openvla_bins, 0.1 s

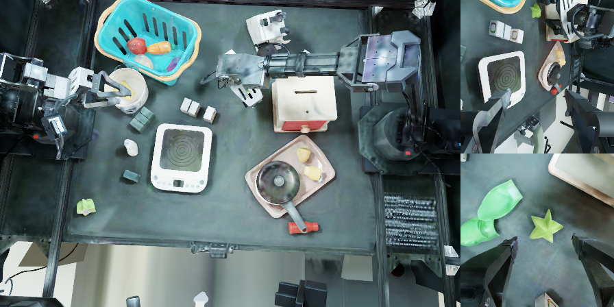R 47 -179 960, 28 3 96, 50 85 -17, 61. L -242 -123 753, 79 19 58, 61 -12 -78, 62. Camera 942, 0 -22 -98

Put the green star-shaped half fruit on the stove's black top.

129 128 130 128 129 136 254 128 128 128 128 128 128 255
